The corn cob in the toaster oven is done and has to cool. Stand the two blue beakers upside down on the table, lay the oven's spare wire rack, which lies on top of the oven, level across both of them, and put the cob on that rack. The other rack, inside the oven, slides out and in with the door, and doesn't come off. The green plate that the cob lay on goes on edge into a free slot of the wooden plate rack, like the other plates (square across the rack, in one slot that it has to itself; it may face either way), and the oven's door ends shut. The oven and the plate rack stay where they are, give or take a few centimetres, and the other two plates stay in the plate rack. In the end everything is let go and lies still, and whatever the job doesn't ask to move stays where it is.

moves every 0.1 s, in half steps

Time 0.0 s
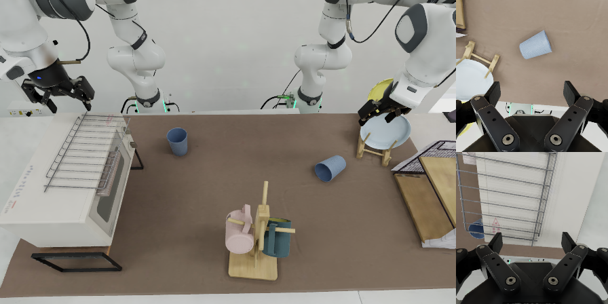C552 R397628384497600507401498487087e401589493 L618648394496599516402498483088e613589501

R521488517500494500460 L500518504496510502500
R541476534498490500460 L500536506492520502500
R564472552498484502460 L500554512490528504500
R576470567496480502470 L499562520488532506500
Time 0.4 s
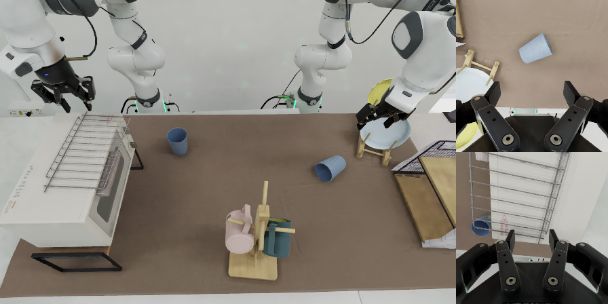C552 R402626386497600507401498483049e402588495 L618654392496599514400497491088e613589503

R575474577496480502486 L499558528486532505500
R571490583494480502493 L499556530486534505500
R569506585496482504500 L497554532484534505500
R567518583494482504500 L497554530484534505500
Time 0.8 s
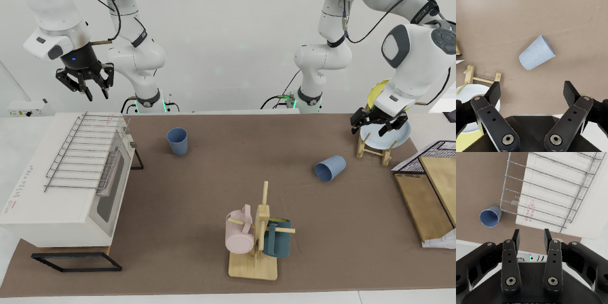C552 R414624395496600506404498473039e402587503 L618663394495600508400495508088e614588508

R567534577494482504500 L497556530484534505500
R565544573492484504500 L497558530484534505500
R561550570492484502500 L497558528486534507500
R559558568492486502500 L497556528486534507500
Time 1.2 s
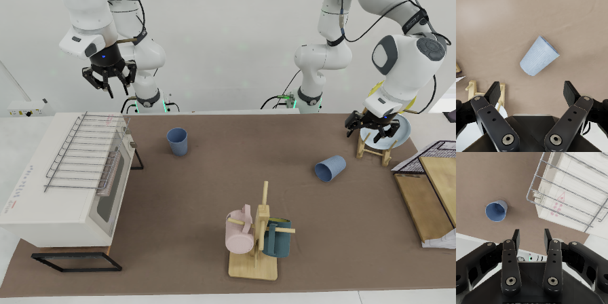C552 R425629403494600504407496464039e402587513 L618672396495600503404494526088e614587513

R557562568492488502500 L493556526486534509500
R556566566492488500500 L491554526484534509500
R554570564492488500500 L491554526484534509500
R554574562492490500500 L491554526484534509500
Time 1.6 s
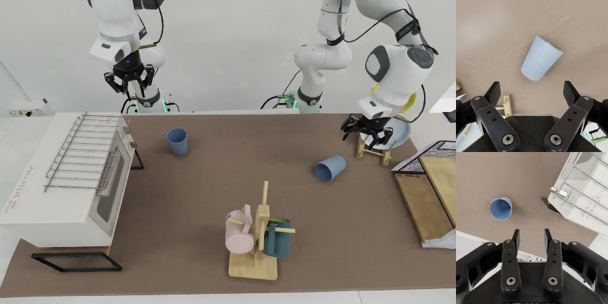C552 R433638410492600502410494456039e402587521 L619682398493600498410494542088e615587516

R552576562492490498500 L489552526484534509500
R552578560494492498500 L489552524484534509500
R548580558494492498500 L489552524484534509500
R546580556492492496500 L489552522484532509500
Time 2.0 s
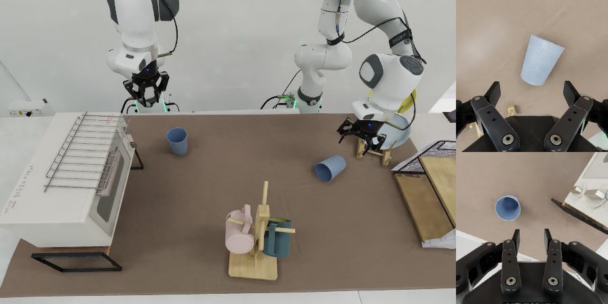C552 R441649417491600501414493450039e401588526 L619691401489599494419495558088e616587518

R546582554492492496500 L489552522484532509500
R544582554492494496500 L489552522484534509500
R542582552492494498500 L489552522484534509500
R540582550494494498500 L489550522484534509500
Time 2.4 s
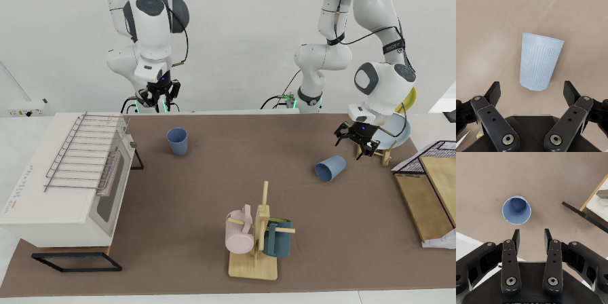C552 R447662422491600499416492446039e400589530 L618700403485598490430497571088e617587518

R538582547494494498500 L491552520484534509500
R538582547494494496500 L491552518486532507500
R536582545492494496500 L492534512488522506500
R536582545492494496500 L492518506492512504500
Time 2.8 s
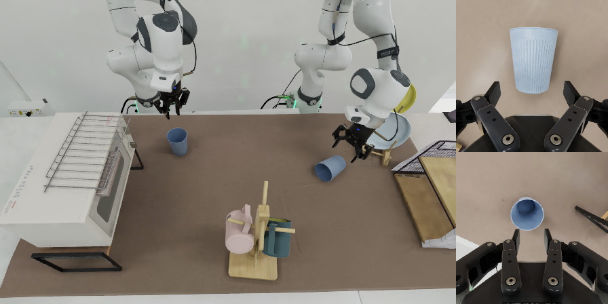C552 R452673426491600498419492442039e400589531 L618707405481597487440499580088e618587518

R532578543492496496500 L492506500496506504500
R523556535494498496500 L492498496496504504500
R519546531494500496500 L494498496
R517538525494500496500 L494498496
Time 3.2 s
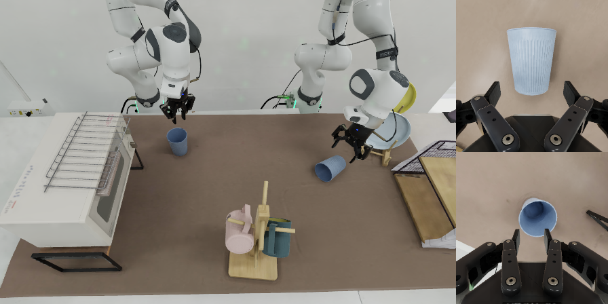C552 R457685431491600497421491439039e400589531 L618708406480597486442500582088e619587518

R517534523494500496500 L496498498
R517532523
R515528521
R515524517496502496500
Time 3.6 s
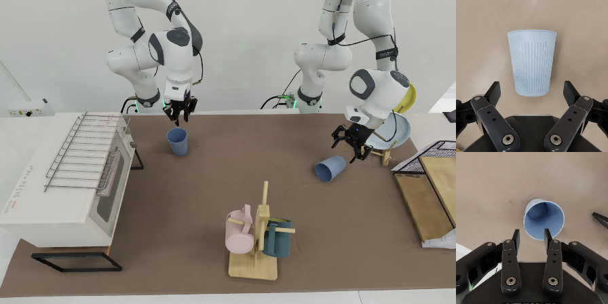C552 R458689433491600496422490438039e400589531 L617708405479597485443500582088e619587518

R515522515
R515520515498500496500
R516520513
R516520513
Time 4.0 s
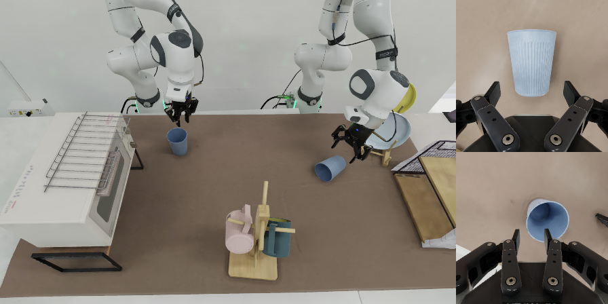C552 R459692434491599495423490437039e400589532 L617708405479597485443500582088e619587518

R516516511
R514514509
R514510507
R512508506
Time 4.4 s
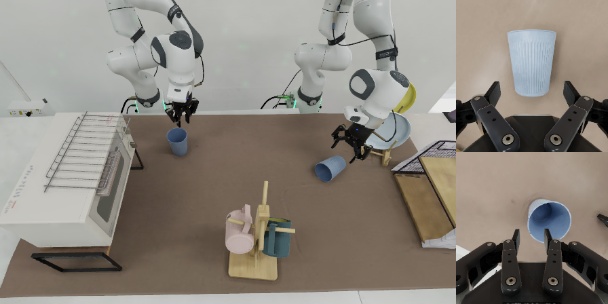C552 R459693434491599495423490437039e400589531 L617708405479597485443500582088e619587518

R512506506
R512506506
R510506506
R506504504
